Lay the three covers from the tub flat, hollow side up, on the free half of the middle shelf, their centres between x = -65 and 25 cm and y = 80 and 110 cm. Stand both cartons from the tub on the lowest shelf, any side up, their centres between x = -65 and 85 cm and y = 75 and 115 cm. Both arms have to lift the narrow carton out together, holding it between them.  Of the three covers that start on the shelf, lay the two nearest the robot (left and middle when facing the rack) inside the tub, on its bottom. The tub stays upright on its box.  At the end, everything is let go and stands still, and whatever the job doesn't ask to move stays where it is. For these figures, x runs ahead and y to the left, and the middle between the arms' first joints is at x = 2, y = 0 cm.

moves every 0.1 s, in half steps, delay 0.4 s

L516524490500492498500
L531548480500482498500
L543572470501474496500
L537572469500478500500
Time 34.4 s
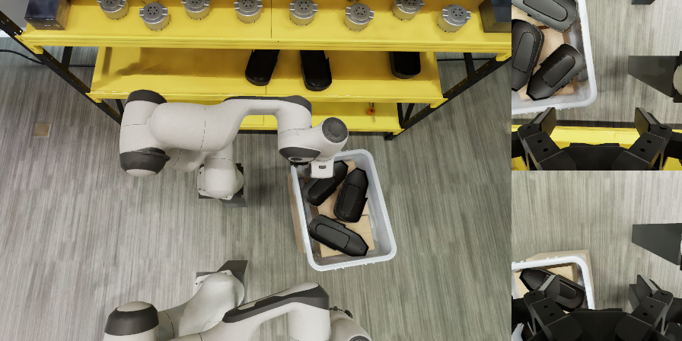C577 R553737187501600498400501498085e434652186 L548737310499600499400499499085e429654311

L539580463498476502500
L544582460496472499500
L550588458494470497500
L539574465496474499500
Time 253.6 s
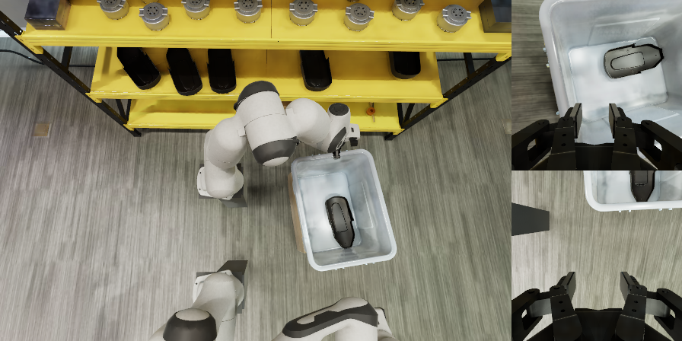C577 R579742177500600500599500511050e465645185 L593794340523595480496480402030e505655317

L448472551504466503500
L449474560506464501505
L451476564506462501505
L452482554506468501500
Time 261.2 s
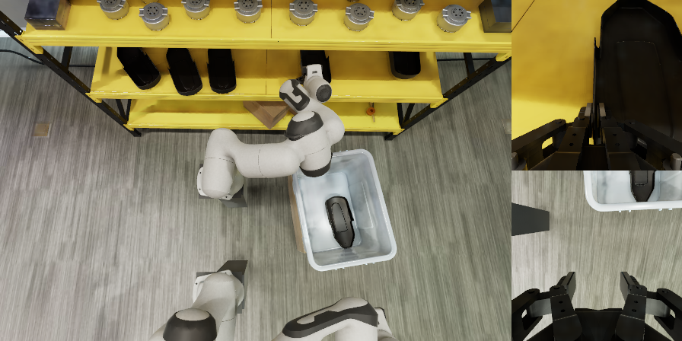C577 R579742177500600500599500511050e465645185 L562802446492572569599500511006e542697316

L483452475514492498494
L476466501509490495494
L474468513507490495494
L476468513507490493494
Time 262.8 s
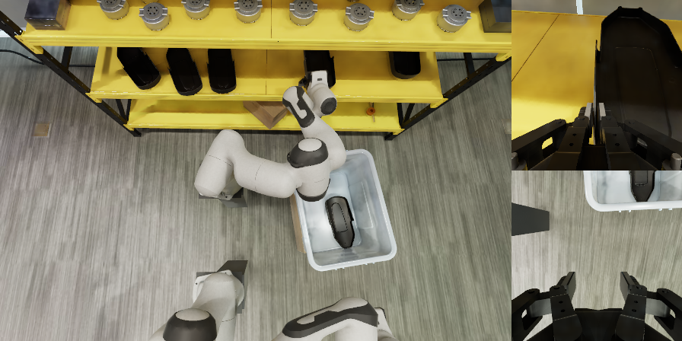C577 R579742177500600500599500511050e465645185 L563788437490562578599501511006e542700297

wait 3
L521482483494516503494
L541462465487530504494
L558444445481544507494
L564436428475550507494
L564434416471554508494
L559436411469554508494
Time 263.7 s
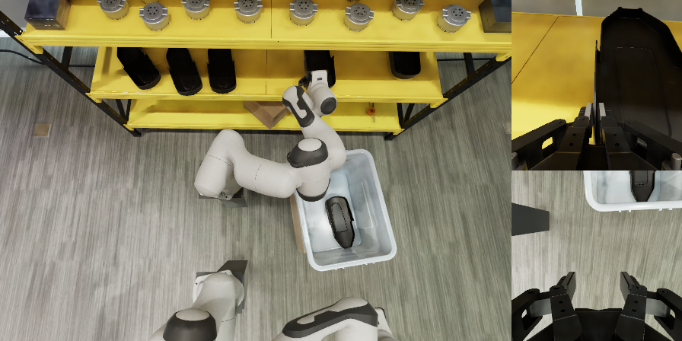C577 R579742177500600500599500511050e465645185 L564787437492561579600502509006e541698297

L555440409471556508494
L553442406473556508494
L551448406474556511494
L550454404474556511494
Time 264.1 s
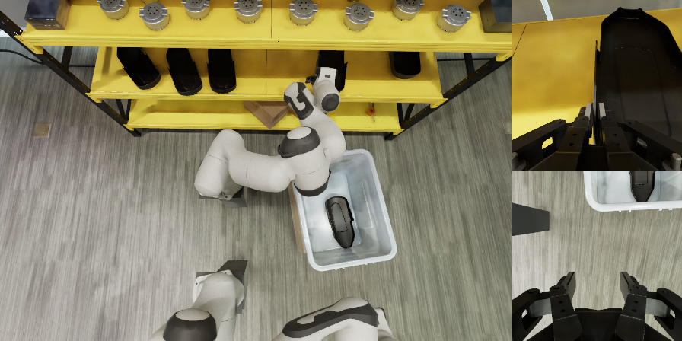C577 R579742177500600500599500511050e465645185 L574778431506567574599507486006e534683300

L548460402474556513494
L546462399476558513494
L545468395476558513494
L543474393478558511494
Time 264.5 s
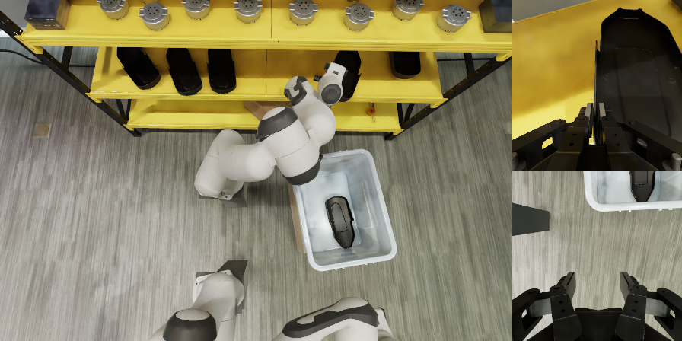C577 R579742177500600500599500511050e465645185 L583770421521575563592508461006e520665306

L539482392480560511494
L533488395482560512494
L526494397484560512494
L522500396486558512494
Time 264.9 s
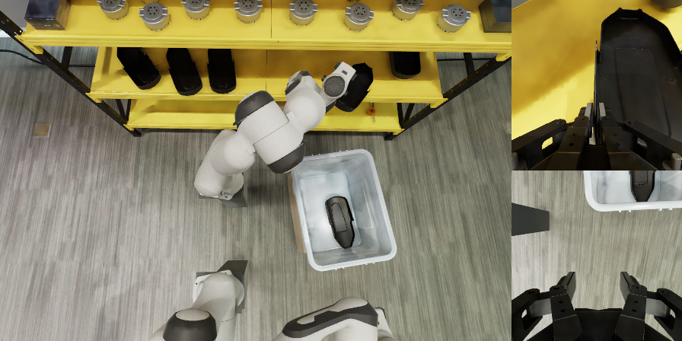C577 R579742177500600500599500511050e465645185 L590764409530583548578508438006e507656312

L521508394486558510494
L521516394488556511494
L519524394490556511494
L517530395492556511494
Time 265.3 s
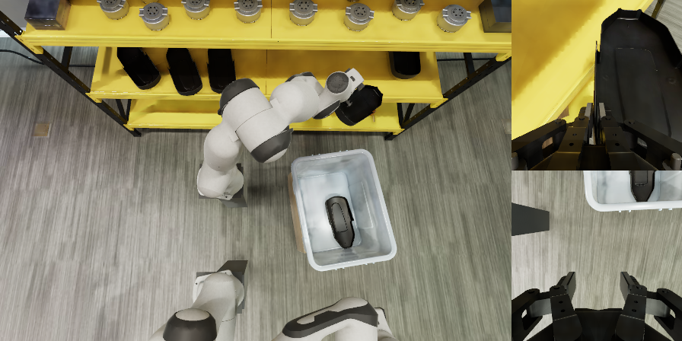C577 R579742177500600500599500511050e465645185 L596764395535588532557507418006e498651317

L509522422493542507494
L508526426493540507494
L506532426495542507494
L505530438495536505494
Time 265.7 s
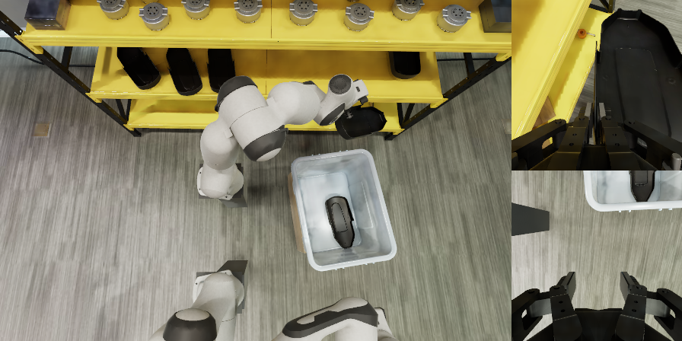C577 R579742177500600500599500511050e465645185 L599767380537591517532505405006e495651318

L507540432497538506494
L510550429497542508494
L509548437497536508494
L511554433497538508494
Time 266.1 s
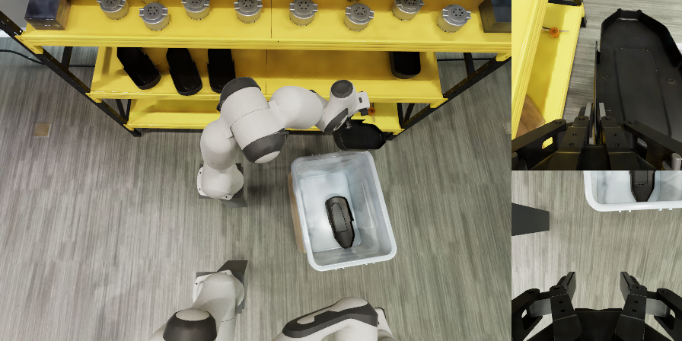C577 R579742177500600500599500511050e465645185 L601771369536593507511504401006e496651317

L514558431497540506494
L514552439497538506494
L517556438497538504494
L519560436497542504494
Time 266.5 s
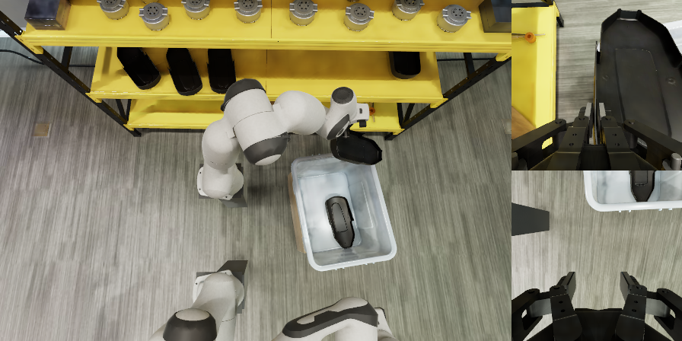C577 R579742177500600500599500511050e465645185 L601776360535594500493503400006e498652316

L518556442497538504494
L519562438497538504494
L521566434497540504494
L520562440497538504494
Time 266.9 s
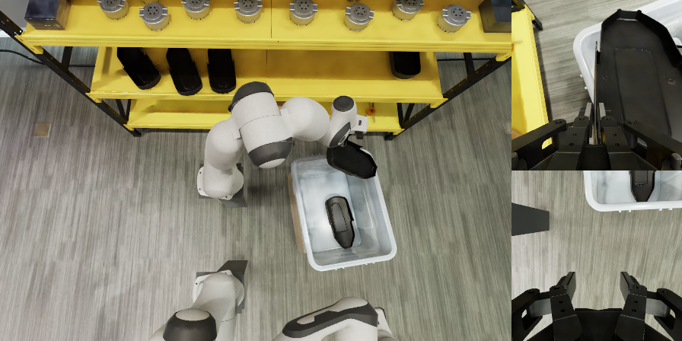C577 R579742177500600500599500511050e465645185 L601784350532595494475502403006e503654315

L521568438497540504494
L519572436496540501494
L518568440496538501494
L517572438496540501494
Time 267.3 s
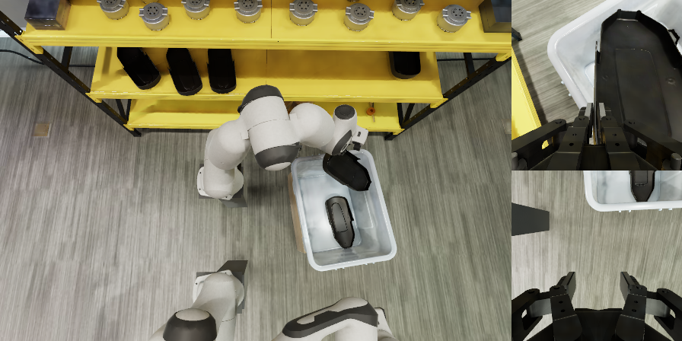C577 R579742177500600500599500511050e465645185 L602792342529595488457502410006e508656314

L519576436496542501494
L518568442496538501494
L518572440496540501494
L517576438496542499494
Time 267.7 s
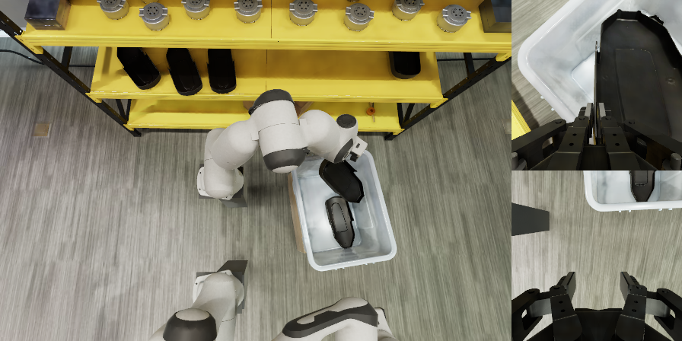C577 R579742177500600500599500511050e465645185 L603801333524596484440502420006e514661314

L516568444496538499494
L514572441496538499494
L512576439496542499494
L513566447496536499494
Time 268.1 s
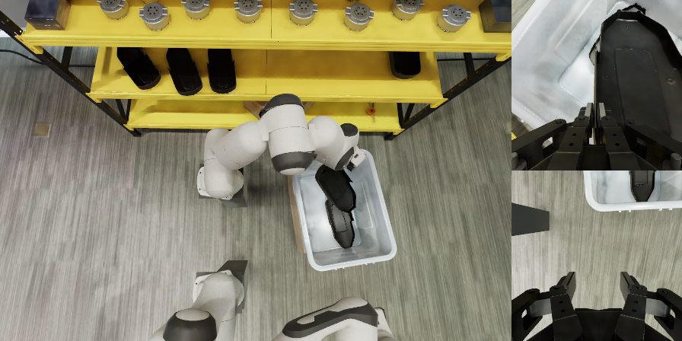C577 R579742177500600500599500511050e465645185 L603811325519596480426501433006e521666314

L511572447496540499494
L510576445498544498494
L510564455498538498494
L508572455498538500494
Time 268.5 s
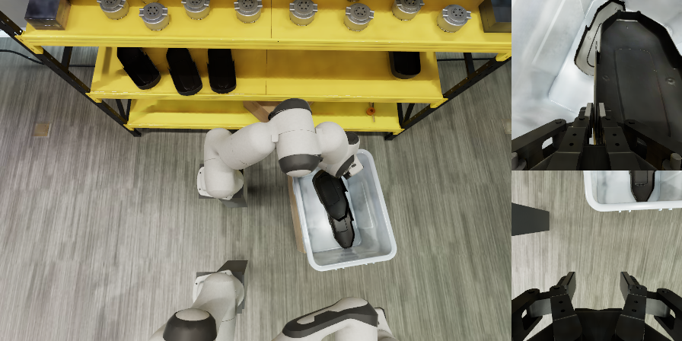C577 R579742177500600500599500511050e465645185 L603821317515596476414500448006e527672314

L508580457498540500494
L508580459498540500494
L507590461498536500494
L507598463498534500494
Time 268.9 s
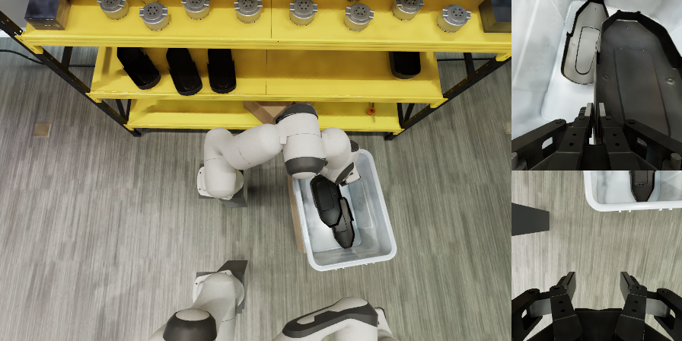C577 R579742177500600500599500511050e465645185 L603830310510596473406500465006e532678313

L509604465498532500494
L510586473498526498494
L511588477498520498494
L513592482498516498494
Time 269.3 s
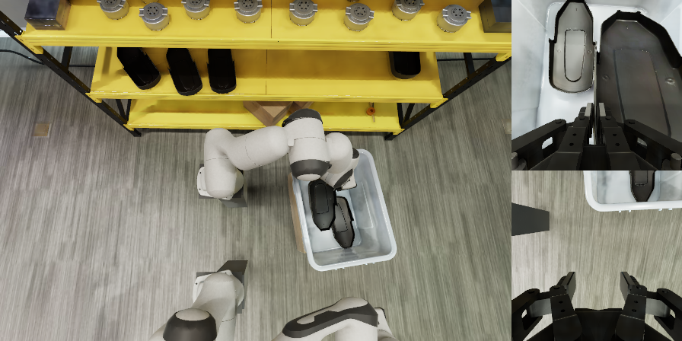C577 R579742177500600500599500511050e465645185 L602840305505596472402499481006e537686313

L510598483498514498494
L512584486498512498494
L512590488498508498494
L512594488496506497494
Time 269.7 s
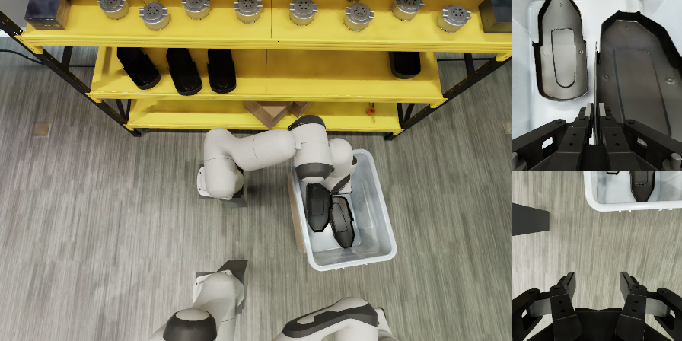C577 R579742177500600500599500511050e465645185 L601853302502596471400499491006e542697313

L514600490496506497494
L512606500496506497494
L512608512496506497494
L513608522496506497494
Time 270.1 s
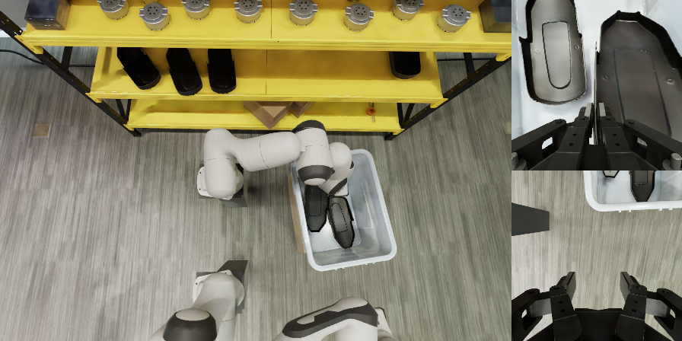C577 R579742177500600500599500511050e465645185 L601865301501596472400499494006e545707314

L514584516496506497494
L513586508496506497494
L512586498496506497494
L512580489496506497494
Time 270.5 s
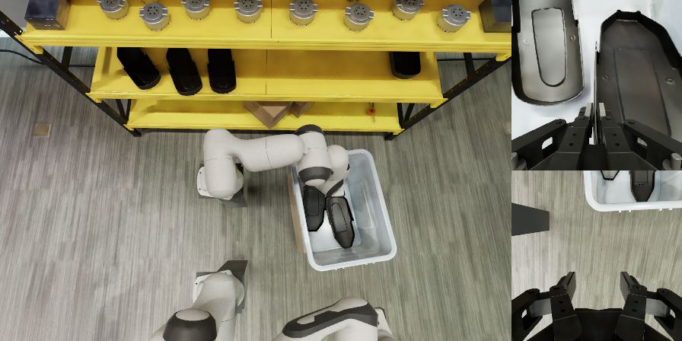C577 R579742177500600500599500511050e465645185 L601878303500596472400499494006e547719316

L509578491496506499494
L507572495496506499494
L506562499496504499494
L506554501
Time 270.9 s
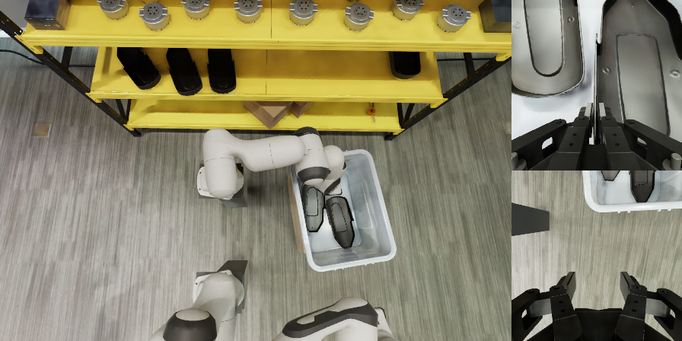C577 R579742177500600500599500511050e465645185 L601889306501596472400499494006e547731318

L506538499
L506532499496506499494
L505528497498506500494
L504530499498506502494
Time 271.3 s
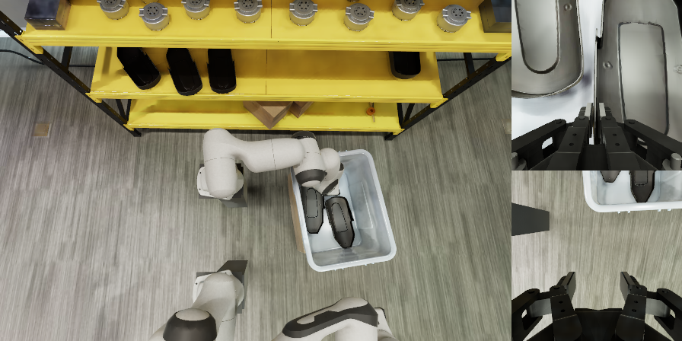C577 R579742177500600500599500511050e465645185 L602897307502596472400500494006e546739318

L502530498
L502532500
L500532502
L500528500
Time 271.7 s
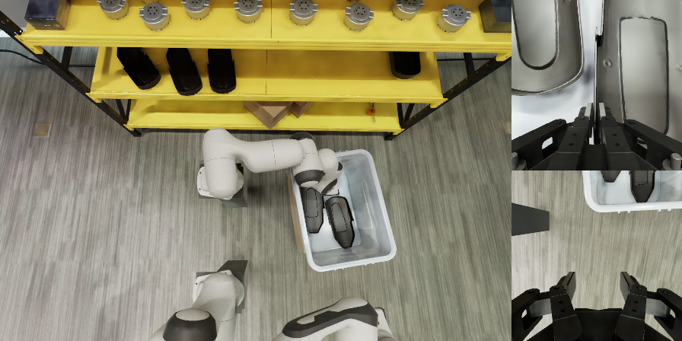C577 R579742177500600500599500511050e465645185 L602901308502596472400500494006e546744318

L498522500
L498518498
L498514498
L498512498
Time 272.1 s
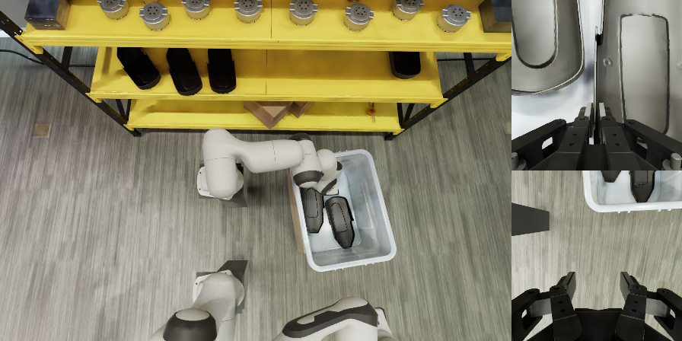C577 R579742177500600500599500511050e465645185 L602903308502596471400500495006e545746318

L498512498
L498512498
L496510497
L496508497
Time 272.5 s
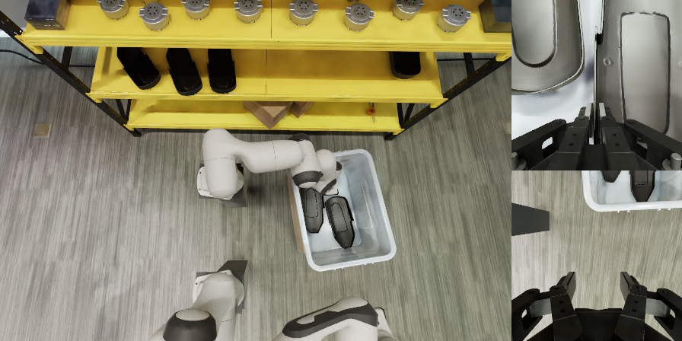C577 R579742177500600500599500511050e465645185 L603904308502596471400500495006e545748318

L498504498
hold
hold
L500496498
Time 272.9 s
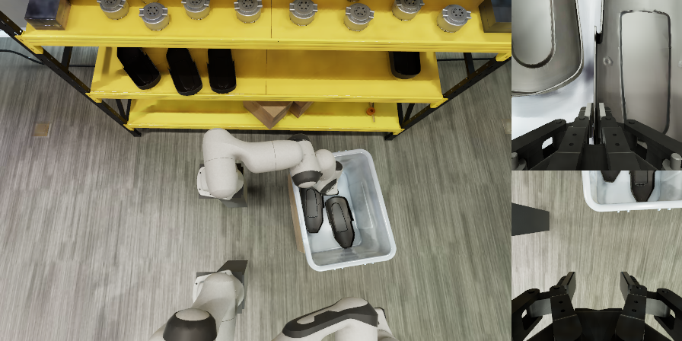C577 R579742177500600500599500511050e465645185 L603905308501596471400500497006e544749319

L500496498
L500496498
L500496498
L500496498
L500496498
L500496498
L500498498500500500518
L498498498500500500518
L498494498500500500518
L498492498500500500506
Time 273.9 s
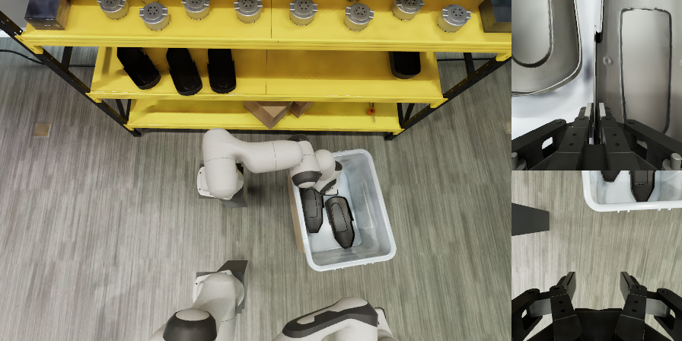C577 R579742177500600500599500511050e465645185 L602906308500596471400499497006e544750319

L498472500
L498454500
L496414499
L494380501
